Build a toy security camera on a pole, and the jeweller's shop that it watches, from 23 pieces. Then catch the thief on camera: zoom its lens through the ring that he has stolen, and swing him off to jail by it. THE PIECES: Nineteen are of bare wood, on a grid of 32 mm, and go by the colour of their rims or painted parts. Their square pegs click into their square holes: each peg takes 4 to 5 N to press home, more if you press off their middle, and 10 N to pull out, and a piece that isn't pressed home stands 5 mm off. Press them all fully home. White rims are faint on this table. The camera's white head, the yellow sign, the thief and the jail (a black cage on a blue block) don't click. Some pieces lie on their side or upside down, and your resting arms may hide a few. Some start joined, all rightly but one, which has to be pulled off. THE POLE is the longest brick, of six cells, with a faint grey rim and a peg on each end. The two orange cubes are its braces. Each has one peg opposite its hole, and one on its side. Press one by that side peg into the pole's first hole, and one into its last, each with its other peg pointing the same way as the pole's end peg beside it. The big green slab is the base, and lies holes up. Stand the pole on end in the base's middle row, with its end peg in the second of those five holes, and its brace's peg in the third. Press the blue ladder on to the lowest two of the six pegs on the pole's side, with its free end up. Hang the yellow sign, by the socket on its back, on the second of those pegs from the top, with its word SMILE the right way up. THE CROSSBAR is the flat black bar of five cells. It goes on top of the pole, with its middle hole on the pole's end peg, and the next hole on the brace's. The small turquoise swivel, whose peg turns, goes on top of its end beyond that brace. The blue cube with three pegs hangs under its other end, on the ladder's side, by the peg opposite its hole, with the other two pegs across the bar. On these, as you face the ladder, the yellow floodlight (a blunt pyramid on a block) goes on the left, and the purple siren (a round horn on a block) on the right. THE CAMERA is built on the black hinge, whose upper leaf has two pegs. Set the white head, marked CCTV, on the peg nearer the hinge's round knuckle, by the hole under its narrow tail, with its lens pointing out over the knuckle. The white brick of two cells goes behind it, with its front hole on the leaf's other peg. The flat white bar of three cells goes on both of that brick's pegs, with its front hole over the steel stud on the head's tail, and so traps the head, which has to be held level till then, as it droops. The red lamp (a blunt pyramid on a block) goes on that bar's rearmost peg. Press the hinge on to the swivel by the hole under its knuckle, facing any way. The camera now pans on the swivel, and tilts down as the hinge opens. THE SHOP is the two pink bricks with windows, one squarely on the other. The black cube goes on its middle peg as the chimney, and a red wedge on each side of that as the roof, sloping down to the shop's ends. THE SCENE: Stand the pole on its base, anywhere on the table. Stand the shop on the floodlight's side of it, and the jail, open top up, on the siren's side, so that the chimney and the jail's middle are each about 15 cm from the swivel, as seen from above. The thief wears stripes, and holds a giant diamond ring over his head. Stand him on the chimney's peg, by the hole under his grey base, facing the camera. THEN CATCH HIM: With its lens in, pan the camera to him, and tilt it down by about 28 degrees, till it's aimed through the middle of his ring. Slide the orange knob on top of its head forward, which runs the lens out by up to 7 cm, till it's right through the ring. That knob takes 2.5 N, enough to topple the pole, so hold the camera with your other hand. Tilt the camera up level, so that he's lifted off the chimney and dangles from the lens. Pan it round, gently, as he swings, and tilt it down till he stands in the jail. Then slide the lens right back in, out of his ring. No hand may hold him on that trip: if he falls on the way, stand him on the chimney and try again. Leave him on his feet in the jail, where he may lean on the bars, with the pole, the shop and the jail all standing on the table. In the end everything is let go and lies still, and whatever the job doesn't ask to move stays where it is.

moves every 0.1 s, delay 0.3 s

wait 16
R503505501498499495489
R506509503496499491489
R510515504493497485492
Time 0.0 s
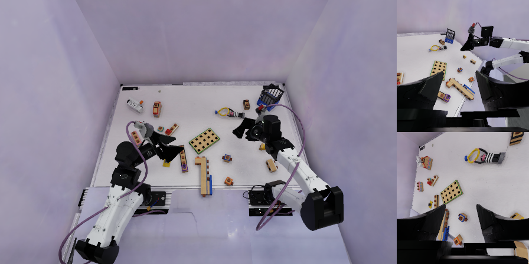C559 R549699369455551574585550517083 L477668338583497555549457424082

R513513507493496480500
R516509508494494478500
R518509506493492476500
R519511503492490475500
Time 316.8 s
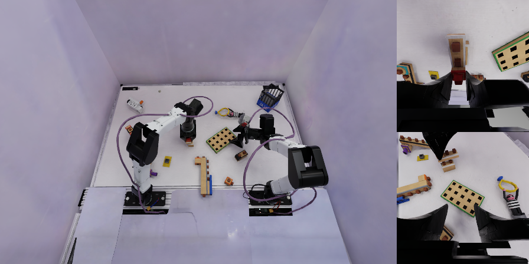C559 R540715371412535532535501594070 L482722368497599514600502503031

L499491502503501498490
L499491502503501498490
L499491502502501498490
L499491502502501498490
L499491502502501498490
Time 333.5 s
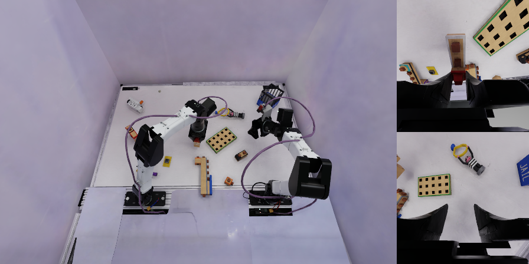C559 R571711380451559564584513553070 L496713362500599514598503479031

R546490480488530495500 L535493469499529498490
R545489478488530495500 L534492468499529498490
R544489475488530495500 L532492467499528498490
R542488473488529495500 L531493468499528497490
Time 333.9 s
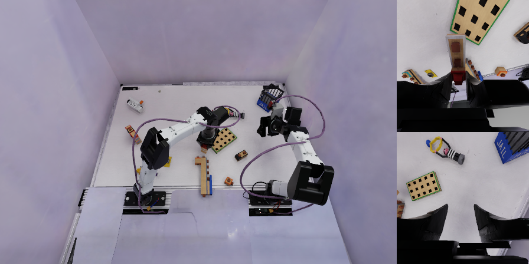C559 R583708377471568567595513528070 L506714353502599513589504454031

R539489471489528495500 L528493469499526497490
R536489469490527495500 L526494470499525497490
R532489469491525496500 L525497473499522497490
R529489470492523496500 L525501475499521497490
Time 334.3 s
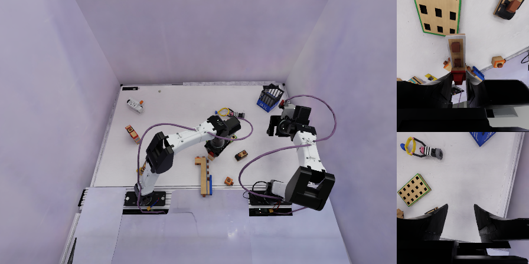C559 R596705372491575565599510501070 L515715342505599511573504432031

R526489473493521496500 L521510483499516496490
R521491476494518496500 L517515490499511496490
R516492481495514497500 L512515496499507496490
R513493483496512497500 L507517497499505497490
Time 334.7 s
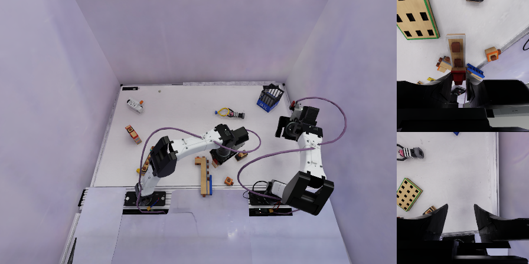C559 R604702365507580560598506480070 L520716334506599509557504418031

R512492485497511497500 L506516498499504498490
R511492487497510497500 L506514498499503497490
R510492489498509497500 L506509499499502497490
R510492491498508497500 L505508499499502497490
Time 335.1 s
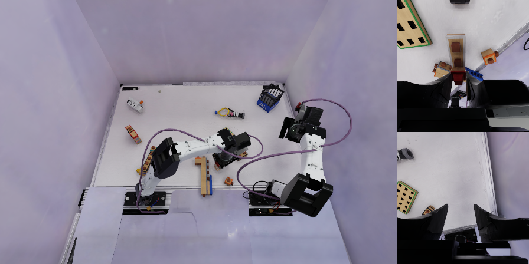C559 R608701360514582555595504469070 L523721332508599509552504415031

R509494490498507497500 L505507499499502498490
R509493490499507497500 L504508498499502498490
R508493492499507497500 L504506498499502498490
R507493493500506498500 L503506498498502498490
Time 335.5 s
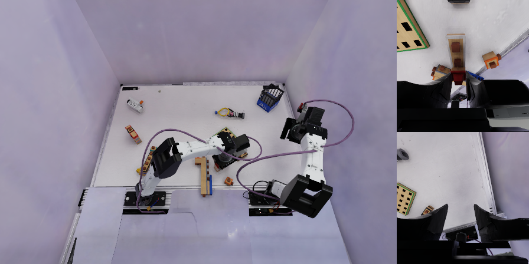C559 R609700358517583553594503465070 L523725332508599509552504414031

R506494495500505498500 L503506498498502498490
R506495495500504498500 L503506498498502498490
R505495496500504498500 L504506498499502498490
R505495496500504498500 L504505498499502498490
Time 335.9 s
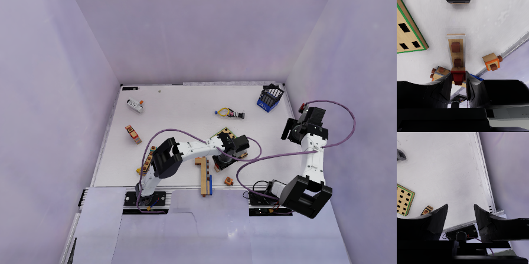C559 R610700357519583552593502463070 L523727332509599509552504414031

R504495496500504498500 L504505498499502498490
R504494496500504498500 L504505498498502498490
R504495496500504498500 L504505498498502498490
R504495496500503498500 L504505498499502498490
R505494496500503498500 L504505498499502498490
R505494496500503498500 L504505498499502498490
R504494496500503498500 L504505498498502498490
R504494497500503498500 L504505498498502498490
R504494497500503498500 L504505498499502498490
R504494497500503498500 L504505498499502498490
R504495497500503498500 L504505498499502498490
R504495497500503498500 L504505498498502498490
R504495497500503498500 L504505498498502498490
R503496497500503498500 L504505498498502498490
R503496497500503498500 L504505498499502498490
